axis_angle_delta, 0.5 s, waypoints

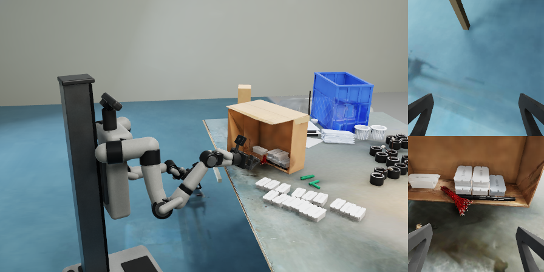R 611 -245 77, 96 18 -22, 18 -98 0, 89. L 590 271 -275, 74 12 -66, -2 -98 -20, 89. Base. Camera -412 -1695 830, 44 83 -34, 88 -47 0

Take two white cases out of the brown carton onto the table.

right position: 19.0 3.0 0.8; rotation: 0.59 0.81 0.05 21.0
left position: 0.0 0.0 0.0; rotation: -0.02 -0.98 -0.19 0.1; gripper: 8.9
base: 0.0 0.0 0.0
